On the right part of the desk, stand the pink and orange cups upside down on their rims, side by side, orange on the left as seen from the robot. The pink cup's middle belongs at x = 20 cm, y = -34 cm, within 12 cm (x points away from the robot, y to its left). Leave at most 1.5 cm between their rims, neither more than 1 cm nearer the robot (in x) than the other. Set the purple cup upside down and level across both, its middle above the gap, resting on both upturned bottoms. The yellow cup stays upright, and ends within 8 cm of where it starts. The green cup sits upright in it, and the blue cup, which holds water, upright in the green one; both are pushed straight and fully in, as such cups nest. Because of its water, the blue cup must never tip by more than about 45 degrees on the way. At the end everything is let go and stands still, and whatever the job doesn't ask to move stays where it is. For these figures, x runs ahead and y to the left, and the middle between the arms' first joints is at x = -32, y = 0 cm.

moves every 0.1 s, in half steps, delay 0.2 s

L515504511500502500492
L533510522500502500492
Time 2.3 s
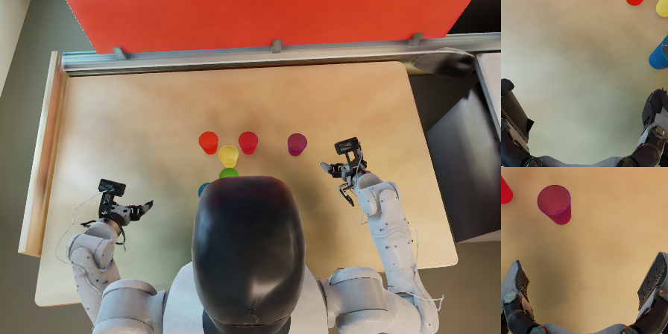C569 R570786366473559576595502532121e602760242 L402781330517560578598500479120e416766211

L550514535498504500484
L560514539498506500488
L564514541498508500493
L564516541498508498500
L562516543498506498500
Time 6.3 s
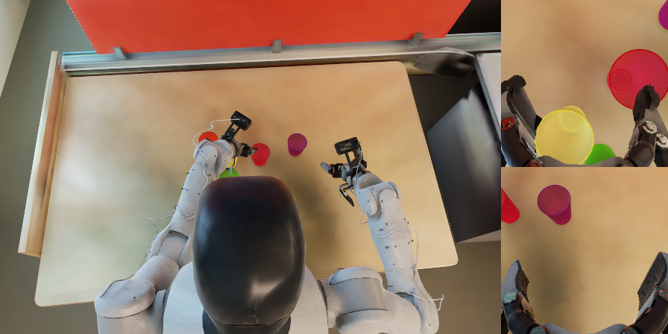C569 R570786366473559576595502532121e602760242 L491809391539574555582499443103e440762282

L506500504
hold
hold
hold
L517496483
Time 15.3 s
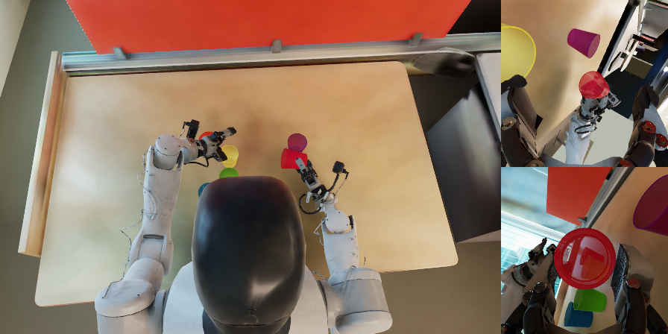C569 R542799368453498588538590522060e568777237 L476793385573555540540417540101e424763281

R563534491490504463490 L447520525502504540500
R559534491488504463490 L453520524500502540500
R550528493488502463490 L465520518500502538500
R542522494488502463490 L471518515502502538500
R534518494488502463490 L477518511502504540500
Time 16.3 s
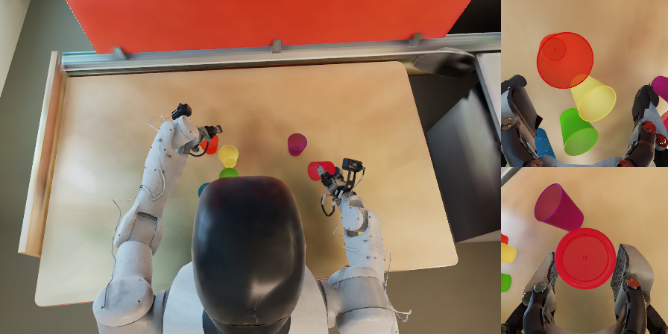C569 R566813365474545586588548501060e582772233 L457804393520590539586465536101e420751294

R506504498488502463490 L506510500500504536500
R502502498490502465490 L502508500500504538500
R494498500495498482490 L504504500501502524500
R496500500493498482490 L504506500501502514500
R506506498490502469490 L498510500501500516500
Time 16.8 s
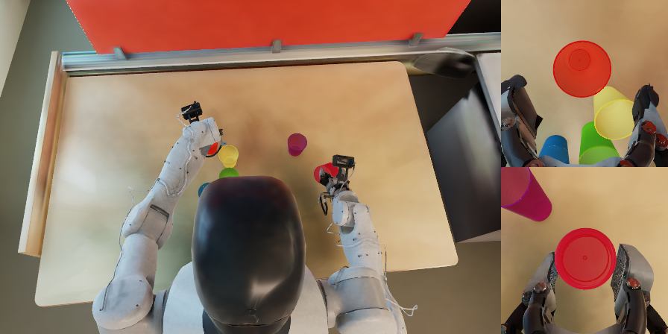C569 R569814364491558581598521496060e586771236 L456806394492591540594493534101e426748297

R498500502495500480490 L502506500499500512500e526502499
R496500502497498488490 L506500500e522506497
R506504498493500484490 L508502496
R500502500497500490490 L502504498
R496500502
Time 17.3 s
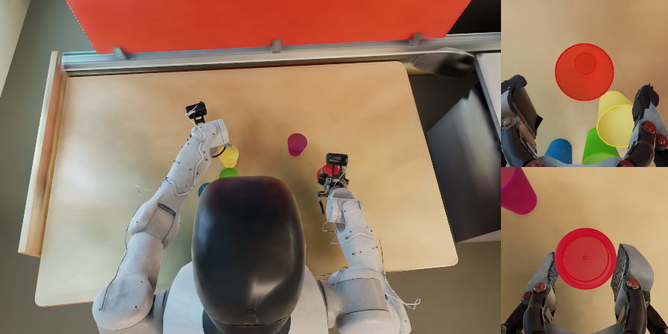C569 R571816364504564576600502493060e588770239 L456807394485590540594500534101e429748298

hold
hold
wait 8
R500512500 L498522502
R500526500 L498542504
R500526498 L496556502
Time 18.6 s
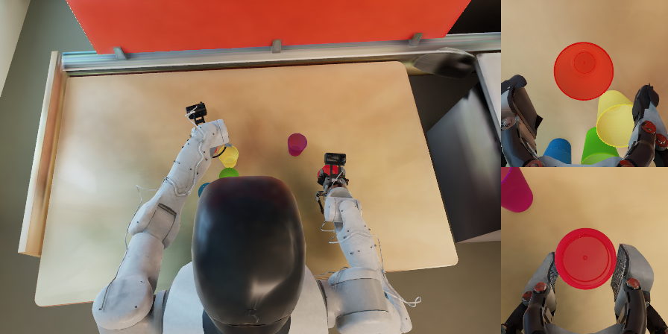C569 R571816364505564577600501494060e588770240 L456808395485590541594500533101e431748298

R500520500 L496552506
R500512500 L496540504
R500506500 L498526504
R500500502500500498527 L498510504500500498492
R500500502500500498527 L500502502500500498492
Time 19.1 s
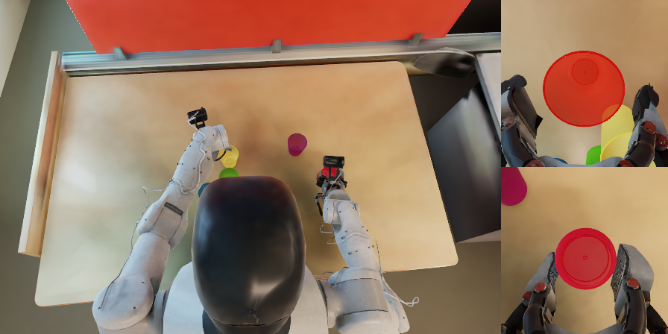C569 R571821364505564577600501493060e587771240 L455820396485590540594500533101e435748298

R500500502500500500520 L498498502500500500484
R502500502500500500505 L498500500500500500484
L500498502500500500484
L500498502500500500484
L498500500500500500484
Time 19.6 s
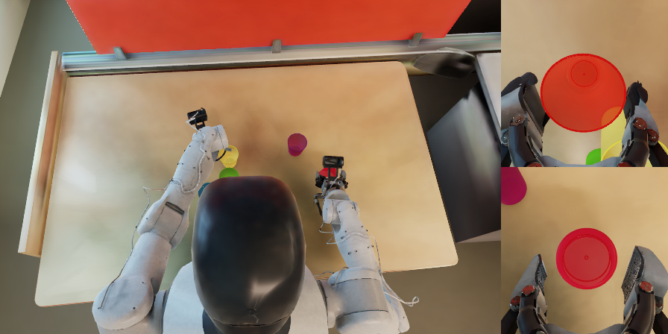C569 R571821364505564577600500494086e587771240 L455820396486590540594500533081e436748298

L500500500500500500492
L500500500500500500492
R500480494 L500480500500500500492
R501460490 L500460500
R493434488 L504428500500502494490
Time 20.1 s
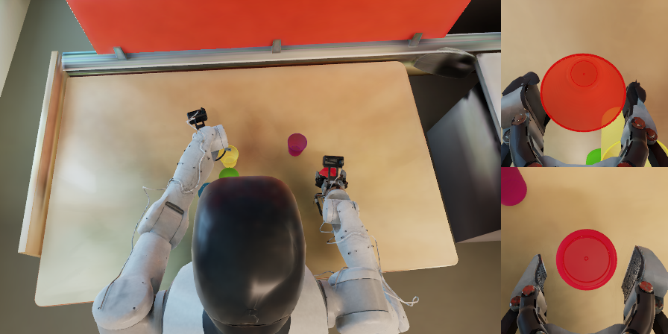C569 R570820363505565576600500494086e588771240 L455819395486591540594499534081e435748298

R485420483 L510406499499502488490e474504497
R468434492504498506500 L516406499501502482490e480502497
R460458504505498512500 L528422493499500476490
R460474504503500512500 L518438491497500480490
R450470507507498520500 L531442490497502476490
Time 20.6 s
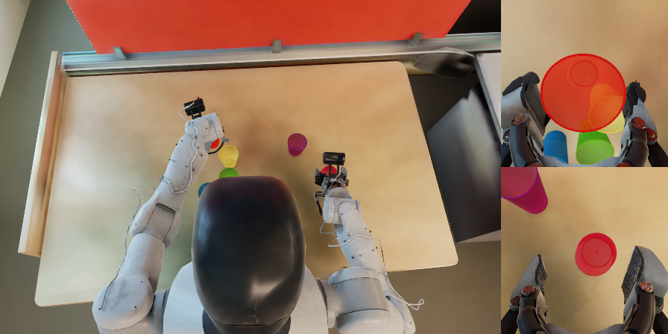C569 R565806361502564577600504494086e589770238 L459800394498593538594489532081e429748298

R437470511510496531500 L541444484497502472490
R462478508509498522500 L531464488499500480490
R462480508509498524500 L535478484497500480490
R445474511510498533500 L551484475495500472490
R435472511510498537500 L566484471496502468490
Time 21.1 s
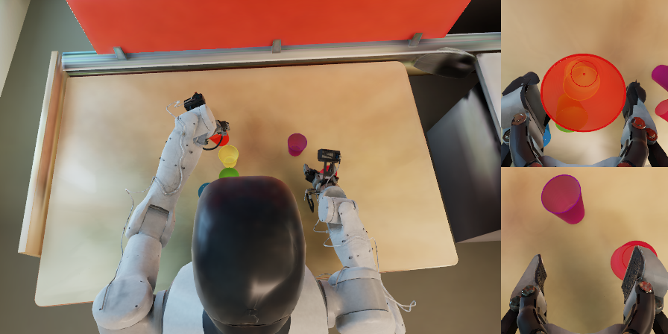C569 R553800364487557581597525498086e583773238 L467789390518592535590471532081e428749297

R435474513512498537500 L568490467494502468490
R443476513512498537500 L566496467494502468490
R449480511510498537500 L566500469496502466490
R459484510510498537500 L560502471496500466490
R466486508512498537500 L553504473494500468490e507522476
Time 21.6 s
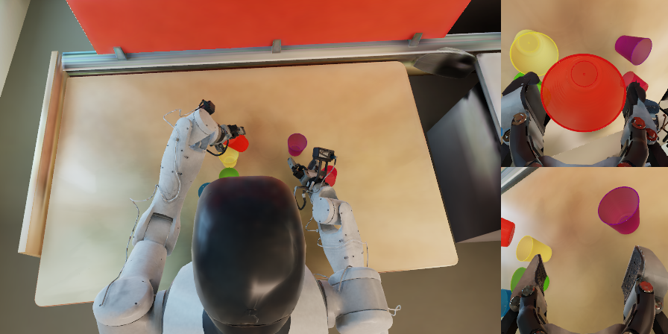C569 R536793367467540586583556505086e573776236 L484786382545584530578447532081e431754292

R474492507510500537500 L545504478494502468490e503518480
R478496505510500537500 L533508482494502470490
R482498505510498537500 L529508485494500468490
R486500503508498536500 L527506487494500468490
R490498503510498537500 L521506489494502468490
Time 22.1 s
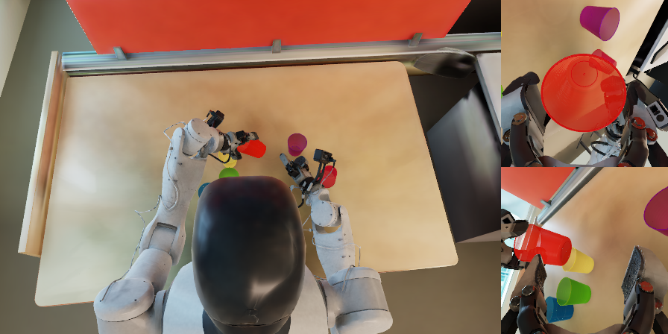C569 R527789368455516588559579516086e565778235 L496786377569568525560427533081e434759287

R492498504510498537500 L517506489494502468490e495508490
R494502504510498535500 L512506493492500470490e490506493
R494500506510498535500 L508510494493500472490
R494500506510498537500 L510506495494500470490
R492498504510498537500 L510506495492502468490
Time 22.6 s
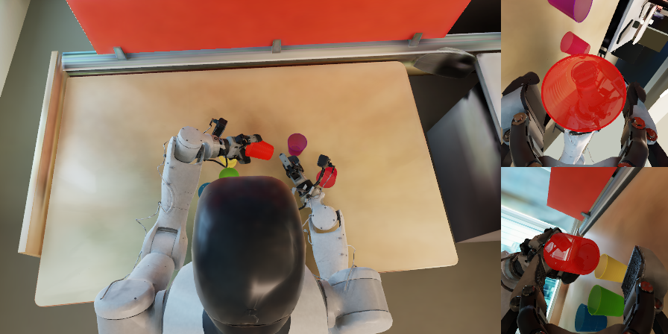C569 R524788369450491586529592526086e559779237 L501786375586546521537414536081e435761284

R492502504507498528500 L508504494494502468490
R490500503505498520500 L508502496494502468490e492494508
R490500501503500510500 L510502495493502476490e489494509
R492502502 L506512496495500486490
L506504498498500492490
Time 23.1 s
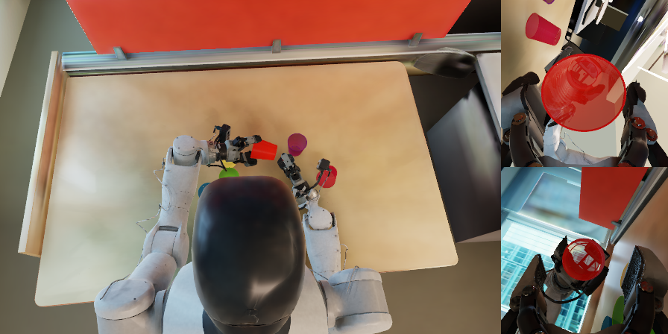C569 R523787370453474585508594533086e556779241 L504787373596521517512410541081e436761285

hold
L500496500
hold
hold
hold
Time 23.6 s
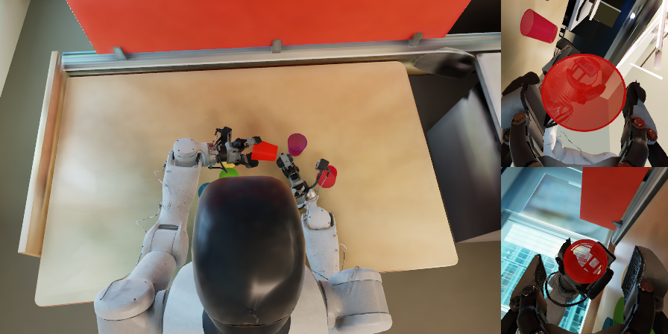C569 R522787370454474585508594533086e555780241 L504787373597518517509409541081e436760285

hold
R484498503
R468498506
R458498508
R460500508
R470500506
R480500505 Le484500503
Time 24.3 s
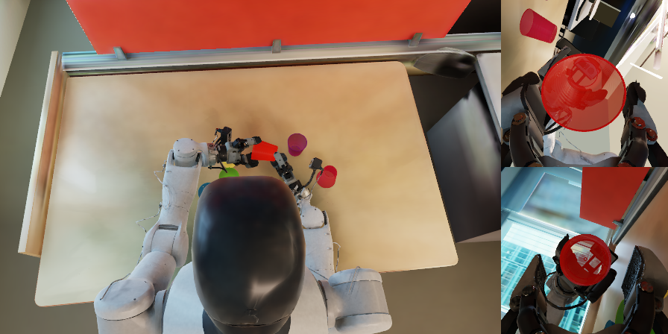C569 R515787371454474585508594533086e552780242 L504787373597518517509409541081e436760285

R490500503498498500492 Le484498503
R496500502498498500492 L498508498
R500498500500500500484
R502498500500500500484 L502496502
R502498500500500500484 L500496502
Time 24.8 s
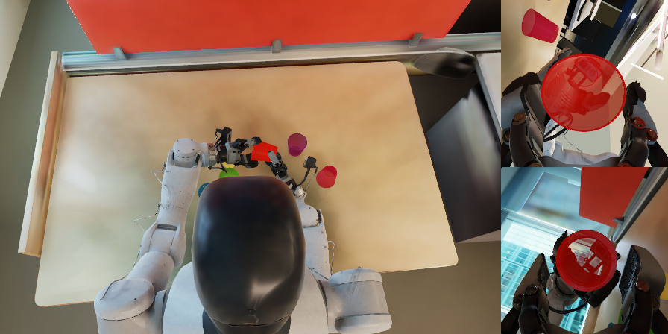C569 R512787372453475585507594532075e550780243 L504787373597518517510409541081e434760285

R500498500500500500484
R500500498500500500484
R500502498500500500484
R500500500500500500492
R500500500500500500492
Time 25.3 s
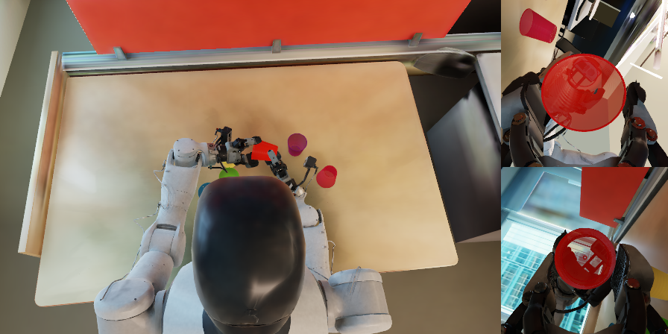C569 R512787372453474585507594533060e550780243 L504787373597518517509409541081e434760286

R500500500500500500492 L498500500500500500518
L498500500500500500518
R514502497 L484500503500500500513
R528506493 L472498505
R551516491 L450496499
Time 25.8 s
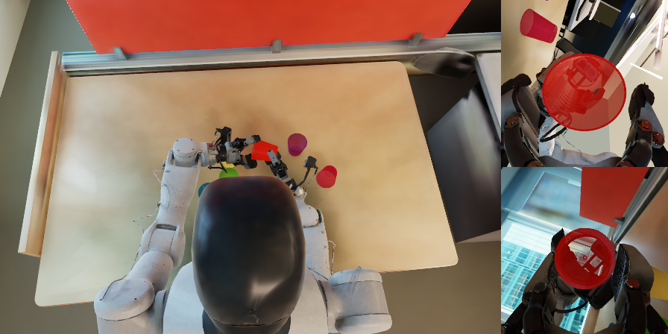C569 R512787372453474584507594532060e551780243 L503787373597518517509409541097e432761285

R561526487 L434492491
R565542487493504486490 L431490478511502513505e439516471
R563548487485508471490 L438488469523506523505e428516464
R561542487484510467490 L448488453527510529500
R559540485484512469490 L453486445527510529500
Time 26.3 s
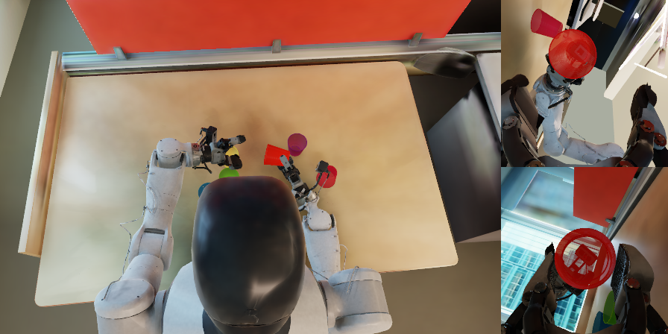C569 R526795369453483586517595528060e557779239 L488784370596524517517407534100e423762281

R553538487484510469490 L457502444527510527500
R545536488486510469490 L459518446527510527500
R538528492486510469490 L470540456527510527500e440496463
R532526492484510469490 L478550469527510527500e445490473
R530518496486510469490 L485554477524512531500
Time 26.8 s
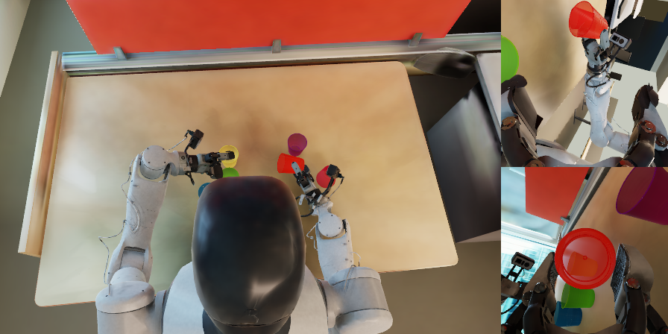C569 R538805366460511591546588510060e562777232 L477786358588543519542410508101e409765270

R524516495486510469490 L493548486525510529500
R518514495486508469490 L499538490527510527500
R512512495486508469490 L499534490527510527500
R510510497486508469490 L500526492527510527500
R506508496486506469490 L502524494525510525500
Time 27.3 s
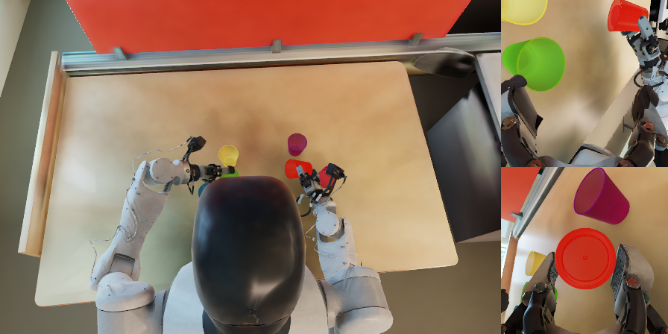C569 R546811364475534591570571492060e564777229 L474798356575561524565426483101e401763266

R506506498484506469490 L502520494525510525500
R504502500485508471490 L500518494527510527500
R500498502487508471490 L502514494527512527500
R500500502486508469490 L504514494525512527500
R500498504486506469490 L504510496525510527500
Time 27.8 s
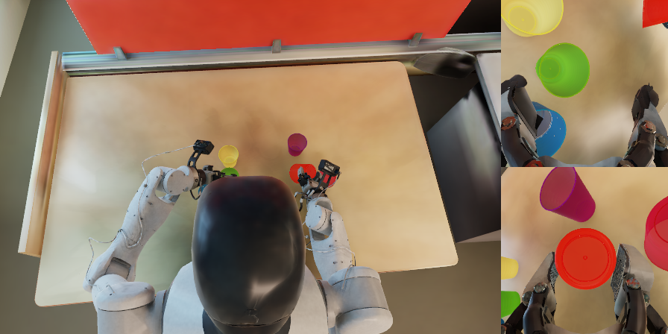C569 R549814363496553585586546476060e565777232 L474803355561571535579451462101e398762264

R498498504485506471490 L504508498527510527500
R500500502486506469490 L504508496527510525500
R500502502486506469490 L502510496525510525500
R502506502484508469490 L502510496525510527500
R502504504484508469490e464508540 L504510496527510527500
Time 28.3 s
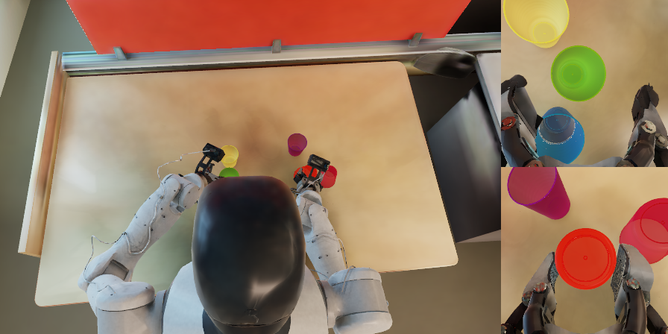C569 R551815362519563576592515464060e566778240 L473806356545575548583483447101e395761264

R498500506493502484490e461508518 L506504494515506515500
R492502502 L504502492
hold
hold
hold
